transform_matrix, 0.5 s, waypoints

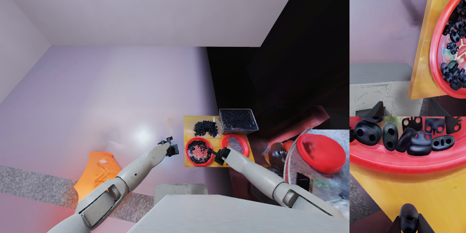R 352 -284 64, 0 1 -100, 86 -51 -1, 14. L 397 52 122, 7 -37 -93, 17 -91 38, 37. Base. Camera 161 59 1106, 49 0 -87, 0 -100 0
right matrix: 0.510 0.860 -0.003 0.352 0.860 -0.510 0.009 -0.284 0.006 -0.008 -1.000 0.064; gripper: 0.014
left matrix: 0.983 0.169 0.066 0.397 0.181 -0.911 -0.371 0.052 -0.003 0.377 -0.926 0.122; gripper: 0.037
base: 0.000 0.000 0.000

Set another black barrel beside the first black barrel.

right matrix: 0.521 0.853 -0.012 0.331 0.853 -0.521 0.010 -0.335 0.002 -0.015 -1.000 0.040; gripper: 0.007
left matrix: 0.983 0.174 0.060 0.397 0.184 -0.912 -0.366 0.053 -0.009 0.370 -0.929 0.122; gripper: 0.038
